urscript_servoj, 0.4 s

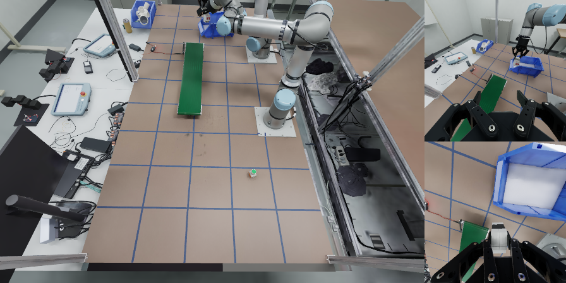R joints 49 -83 93 -90 -79 28, 490 -543 242, -1 28 -96, -94 -34 -9, 37. L joints -114 -93 -94 -42 63 27, 485 -126 431, 34 -64 -68, -88 -47 0, 89. Camera 459 1145 1037, -3 -50 -86, -100 -1 4
servoj([0.8573, -1.4406, 1.6249, -1.5711, -1.3761, 0.4883]) # right
rq_move(149) # right
servoj([-1.9978, -1.6241, -1.6393, -0.7316, 1.1026, 0.4716]) # left
rq_move(0) # left

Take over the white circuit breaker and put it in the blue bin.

servoj([0.6016, -1.5163, 1.7540, -1.7935, -1.5559, 0.3644]) # right
rq_move(255) # right
rq_move(1) # left
